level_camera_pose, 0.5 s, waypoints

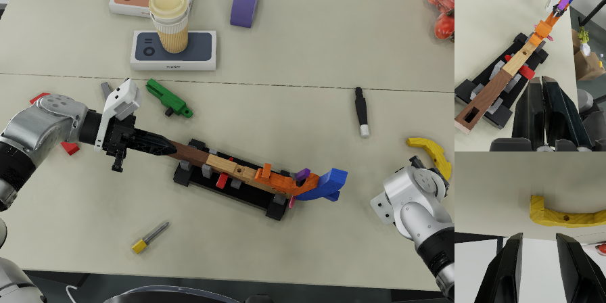R 368 639 229, 64 70 32, -45 1 89, 25. L -89 544 255, 92 38 -9, 10 -45 -89, 0. Camera 683, 0 91 41, 100 0 0
R592660307564570532455501589025 L478636314592538491510455411000

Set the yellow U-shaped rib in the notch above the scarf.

R596667309564570532455501589026 L478636314592538490509455411000
